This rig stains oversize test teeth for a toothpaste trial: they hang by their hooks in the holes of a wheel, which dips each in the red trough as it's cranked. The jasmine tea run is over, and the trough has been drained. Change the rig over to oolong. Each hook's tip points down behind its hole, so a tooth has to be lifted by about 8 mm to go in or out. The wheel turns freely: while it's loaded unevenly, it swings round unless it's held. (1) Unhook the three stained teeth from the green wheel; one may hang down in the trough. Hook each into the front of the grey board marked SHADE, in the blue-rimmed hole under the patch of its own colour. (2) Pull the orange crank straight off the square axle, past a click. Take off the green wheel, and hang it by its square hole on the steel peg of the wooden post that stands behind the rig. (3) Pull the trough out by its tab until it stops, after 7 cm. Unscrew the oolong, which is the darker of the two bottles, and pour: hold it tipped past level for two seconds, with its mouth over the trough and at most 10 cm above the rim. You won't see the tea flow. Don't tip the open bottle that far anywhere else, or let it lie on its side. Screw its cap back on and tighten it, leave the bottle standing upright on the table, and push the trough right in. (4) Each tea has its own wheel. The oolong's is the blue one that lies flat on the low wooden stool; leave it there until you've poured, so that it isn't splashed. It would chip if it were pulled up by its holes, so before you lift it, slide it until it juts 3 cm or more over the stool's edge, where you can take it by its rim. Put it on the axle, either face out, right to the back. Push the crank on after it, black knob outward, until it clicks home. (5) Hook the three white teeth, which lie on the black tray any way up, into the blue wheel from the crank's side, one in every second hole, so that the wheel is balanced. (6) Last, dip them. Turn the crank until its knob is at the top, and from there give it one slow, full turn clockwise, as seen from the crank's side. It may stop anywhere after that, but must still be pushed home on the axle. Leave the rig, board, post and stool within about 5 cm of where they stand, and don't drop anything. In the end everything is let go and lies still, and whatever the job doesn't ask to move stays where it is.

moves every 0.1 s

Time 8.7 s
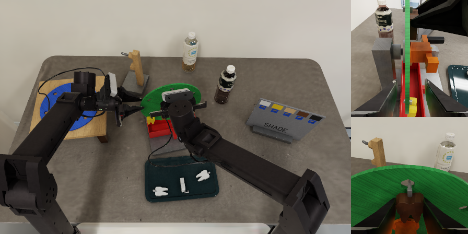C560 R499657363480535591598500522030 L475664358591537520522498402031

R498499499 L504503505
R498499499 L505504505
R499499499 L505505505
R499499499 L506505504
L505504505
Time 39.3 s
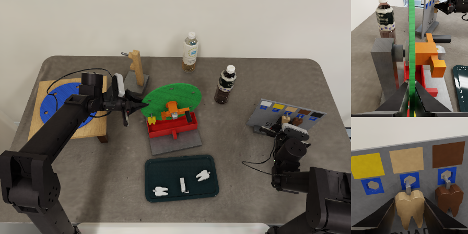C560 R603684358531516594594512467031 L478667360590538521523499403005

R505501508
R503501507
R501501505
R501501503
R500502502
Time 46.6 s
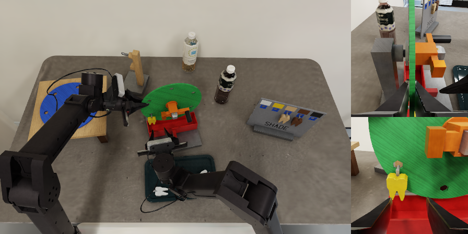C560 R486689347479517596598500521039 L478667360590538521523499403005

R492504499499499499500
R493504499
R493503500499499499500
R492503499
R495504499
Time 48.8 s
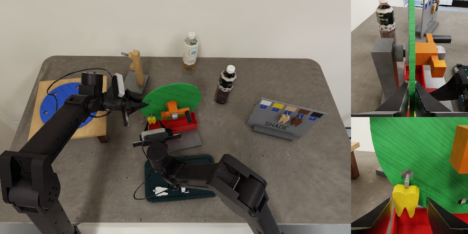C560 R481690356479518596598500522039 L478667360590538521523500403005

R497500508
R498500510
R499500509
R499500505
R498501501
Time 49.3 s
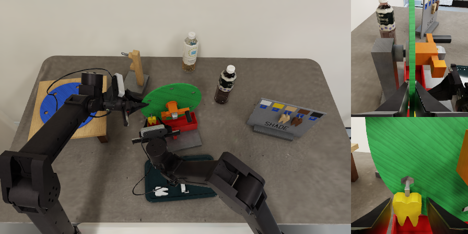C560 R480690359478518596598500522039 L478667360590538522523499403005

hold
hold
hold
R499500501500499500481
R500500501500499500481
R500500501500499500489
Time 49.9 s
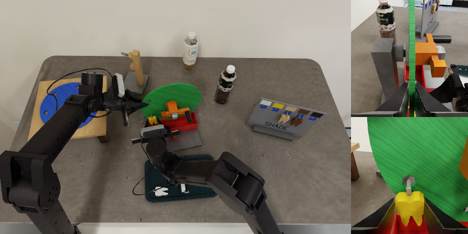C560 R480690359478518596597500523031 L478667360590538522523500403005

R501500501500500500489
R501500501500500500489
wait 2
R501494500
R500490500
R500491500
R500493500
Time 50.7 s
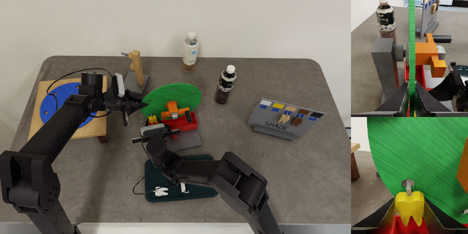C560 R480689359477519595597499524031 L478667360590538522523500403005

R500495500
R499495500
R499495500
R499495500
R500496500
R500497500
R499497500
R500497500
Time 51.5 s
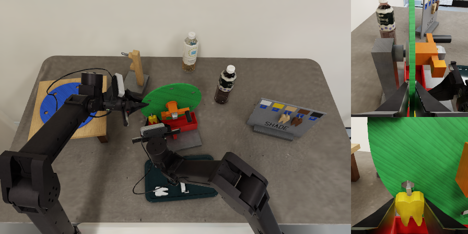C560 R480688359477519595597499523031 L478667360590538522523500403005

R500498500
hold
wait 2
R500499496
R500499492
R502501485
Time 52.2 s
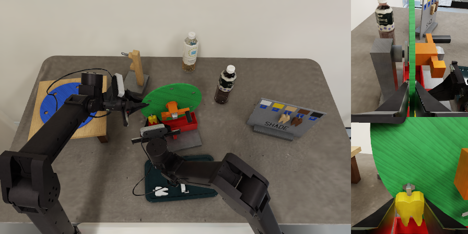C560 R480687358477518596597500523031 L479666360590538521523499403005

R504502480
R517501484
R531503491499502500490
R533504496498503500490
R533504498498503500490
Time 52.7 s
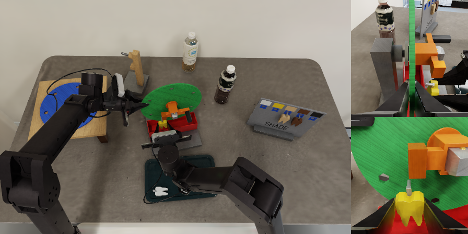C560 R491686353480517596598501520031 L478667360590538521523499403005

R534504498
R537504499498502500490
R524504499
R523504498499501500490
R530506498
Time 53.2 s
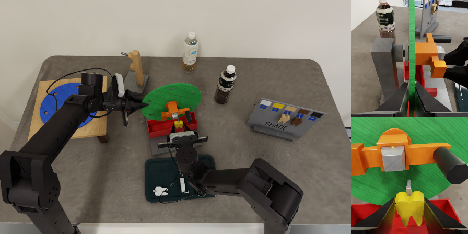C560 R506686352484517597599502516031 L478667360590538521524499403005

R538504500498502500490
R524503499
R522504498498501500490
R529506498498502500490
R538505499498503500490
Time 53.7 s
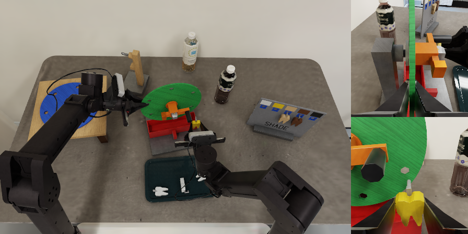C560 R520685353488518598599503511031 L478667360590538521524499403005

R524504499
R522504498498501500490
R529505497497502500490
R538504498497504501490
R524505498497502500490
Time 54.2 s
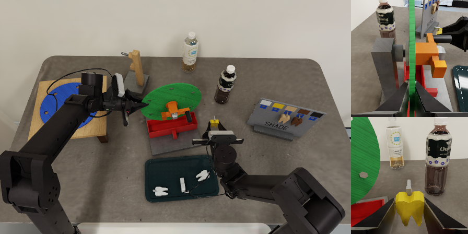C560 R536684353495517598600505504031 L478667360590538521524499403005

R522507498497502500490
R529507498497503500490
R538506498497505501490
R523506498497502501490
R522506497496501500490
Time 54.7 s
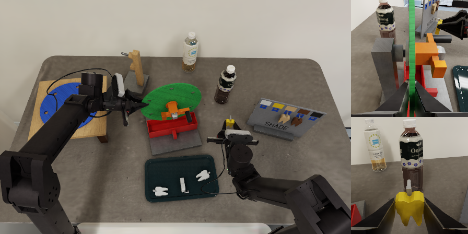C560 R551683353502518598600507497031 L478667360590538521524499403005

R529507497496502500490
R537507498496505501490
R522508498496502501490
R521507497496502501490
R529507497496503501490
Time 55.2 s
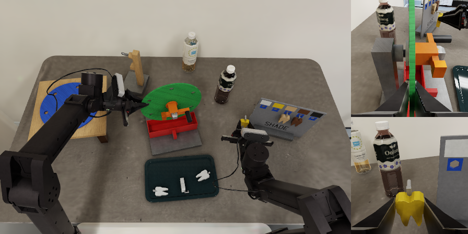C560 R565682353509519598599509489031 L478667360590538521524499403005

R537506497496505501490
R522507497496502501490
R520508498496501501490
R524507498496502501490
R527507498496503501490
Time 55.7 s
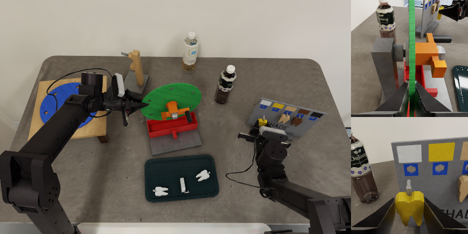C560 R579682353516521596598510481031 L478667360590538521524499403005

R520506498497502502490
R514506499497501502490
R510506501497500501490
R508506503
R506506504497500501490
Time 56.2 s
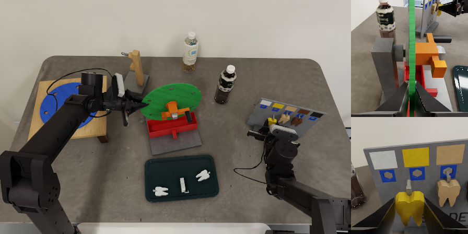C560 R588682354520522595597511477031 L478667360590538521524499403005

R504506503
R504506503
R504506503
R504506503
R502506501
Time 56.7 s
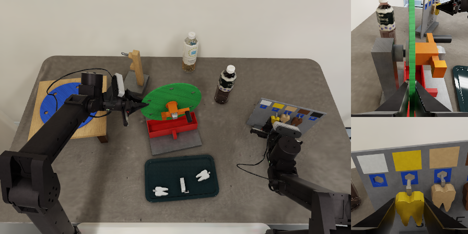C560 R591682356521523595596512476031 L478667360590538521524499403005

R499505499
R497506499
R497506499
R498506499
R497505499
R498504499
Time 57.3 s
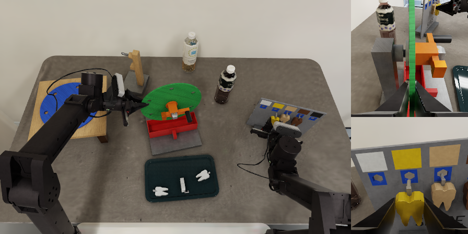C560 R591683356520524595596512476031 L478667360590538521524499403005

R499503499
R499502499
hold
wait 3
R501502504499501500490
R502504509498501500490
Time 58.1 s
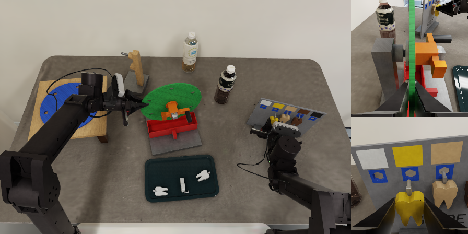C560 R591684356520525595597512477031 L478667360590538521524499403005

R503502512
R504502511498501500490
R504499510
R504500510
R504500509
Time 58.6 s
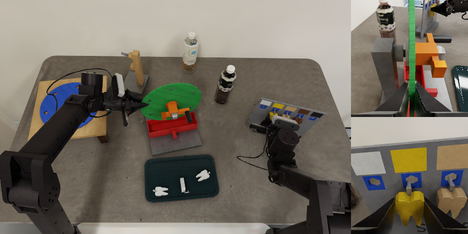C560 R592685361520528594596511476031 L478667360590538521524499403005

R504499509
R503500506
R502499503
R502499501
R502502501
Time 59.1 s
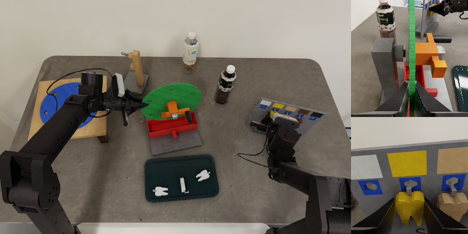C560 R592685363521528594596511476031 L478667360590538521524499403005

R502504501
R501505501
R501502500
R501501499
R501502499
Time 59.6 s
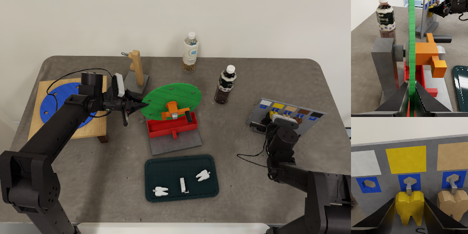C560 R592686363521527594596511476031 L478667360590538521524499403005

R501502499
hold
R501502499
hold
R500501500500500500514
R500501500500500500508
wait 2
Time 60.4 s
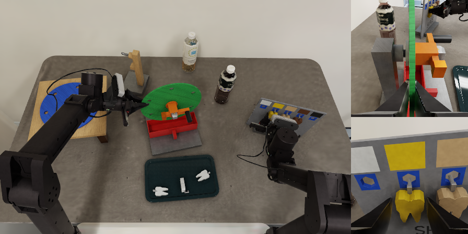C560 R592687363521528594596511476039 L478667360590538521524499403005

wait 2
R496499491
R491498481500499499500
R479495481501497495500
R472493485501497490500
R467492488501497487500
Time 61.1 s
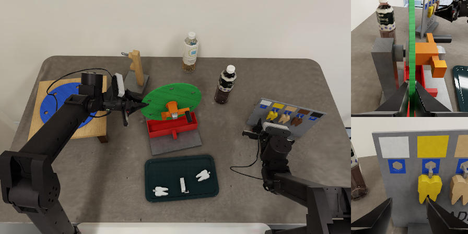C560 R583685356517525595598504481039 L478667360590538521524499403005

R468491489502498486500
R476493491501499489500
R477493491501498488500
R472493490501498487500
R476494491501498489500
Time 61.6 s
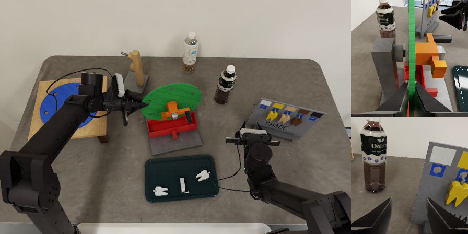C560 R568682351515520597598485488039 L478667360590538521524499403005

R476493491501499489500
R472492490501498488500
R476493491502498489500
R476492492502498489500
R471491491502498488500
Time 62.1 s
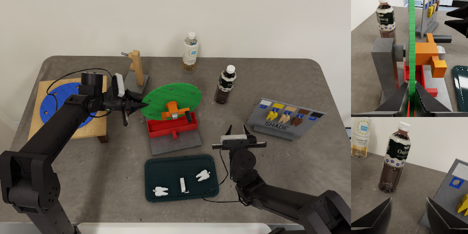C560 R554679347513516598594467493039 L478667360590538521524499403005

R478493493501499491500
R483494494501499491500
R482494494501499490500
R476493494502497488500
R477493494503498488500
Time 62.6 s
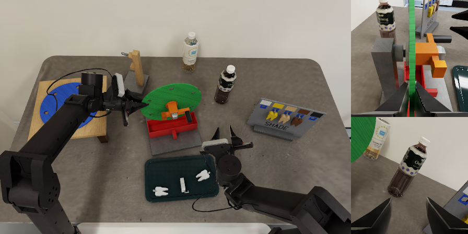C560 R543677344510512599587451497039 L478667360590538521524499403005

R477493495503497487500
R477493496503497486500
R476493496503496484500
R476494496503496483500
R476494497503495482500
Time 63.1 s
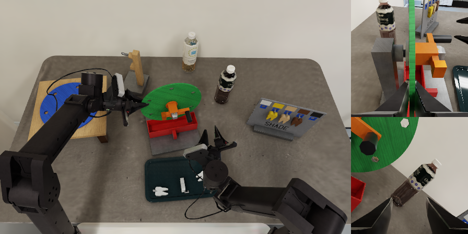C560 R530675342504507600572431502039 L478667360590538521524499403005

R477494498503495482500
R476495499504494481500
R476496499504494480500
R476496499504494480500
R477495499504493481500
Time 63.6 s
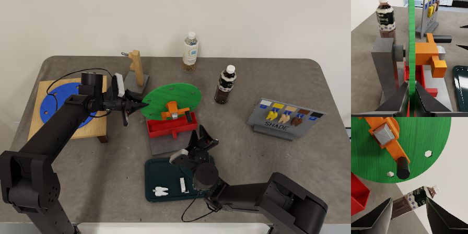C560 R519674342495502600547412504039 L478667360590538521524499403005

R479496500503493482500
R480497500503494483500
R480499500503494484500
R480499500503494484500
R482498500503494485500
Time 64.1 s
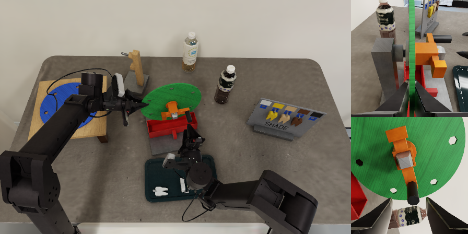C560 R511673342486500599521402503039 L478667360590538521524499403005

R484498499502495487500
R487499499501496489500
R492501499500498494500
R493501500500498495500
R492500500501497494500
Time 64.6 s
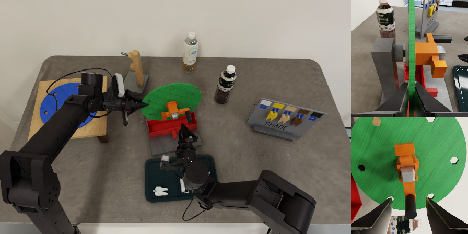C560 R506672342481500598508400502039 L478667360590538521524499403005

R490500500501497493500
R489501500501497493500
R491501499501497494500
R495501499500498496500
R497500499
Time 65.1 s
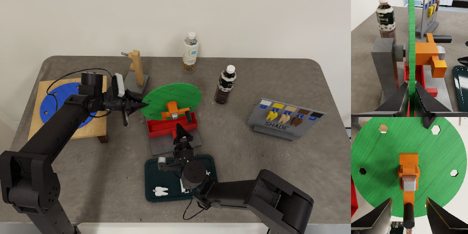C560 R503672342478501598498400500039 L478667360590538521524499403005

R498500500
R498500500
R498500500
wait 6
R497500513500500500506
R494500524500501500506
